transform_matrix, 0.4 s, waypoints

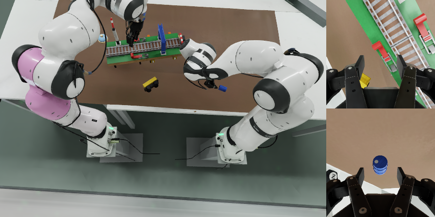R 295 -294 51, -24 -66 -71, 94 -34 0, 61. L 446 206 198, -12 21 -97, 93 -32 -19, 58. Camera -195 18 1042, 30 1 -95, 5 -100 1
right matrix: 0.243 0.939 -0.242 0.295 0.670 -0.343 -0.659 -0.294 -0.702 -0.002 -0.712 0.051; gripper: 0.061
left matrix: 0.354 0.927 -0.123 0.446 0.923 -0.324 0.208 0.206 0.153 -0.187 -0.970 0.198; gripper: 0.058

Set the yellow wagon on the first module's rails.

right matrix: 0.240 0.940 -0.240 0.294 0.667 -0.340 -0.663 -0.292 -0.705 -0.001 -0.709 0.050; gripper: 0.062
left matrix: 0.499 0.843 -0.202 0.402 0.832 -0.531 -0.160 0.170 -0.242 -0.088 -0.966 0.180; gripper: 0.044
